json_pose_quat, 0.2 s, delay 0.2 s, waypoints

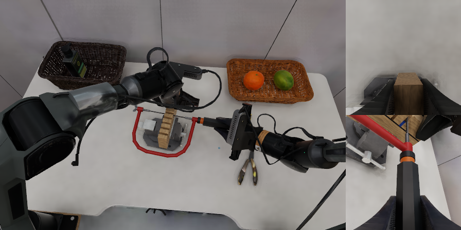R 315 -148 118, 55 70 -45, 70 -10 70, 24. L 378 0 121, 34 -4 -94, -15 -99 -1, 26. Camera -1 -30 699, 50 4 -86, 8 -100 0
{"right": {"position": [0.315, -0.148, 0.118], "rotation": [0.001, 0.526, 0.670, 0.524], "gripper": 0.024}, "left": {"position": [0.378, 0.000, 0.121], "rotation": [0.009, 0.982, -0.074, 0.175], "gripper": 0.026}}

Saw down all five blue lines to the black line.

{"right": {"position": [0.310, -0.167, 0.110], "rotation": [0.001, 0.528, 0.671, 0.521], "gripper": 0.000}, "left": {"rotation": [0.004, 0.981, -0.076, 0.178], "gripper": 0.000}}
